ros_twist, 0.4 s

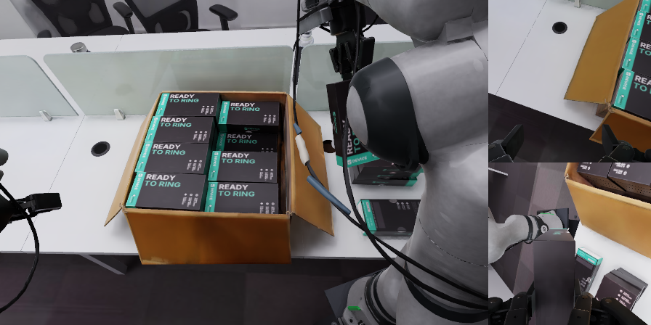R 413 -368 407, -65 4 -76, 76 1 -65, 41. L 351 351 377, 47 -1 -88, -2 -100 0, 89. Camera 1 2 859, 54 -12 -83, -31 -95 -6

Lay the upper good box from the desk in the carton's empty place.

right_twist: {linear: {x: 0.043, y: 0.105, z: 0.007}, angular: {x: -0.04, y: -0.13, z: -1.05}}
right_gripper: {position: 0.001}
left_twist: {linear: {x: 0.000, y: 0.000, z: 0.000}, angular: {x: 0.00, y: 0.00, z: 0.00}}
left_gripper: {position: 0.089}
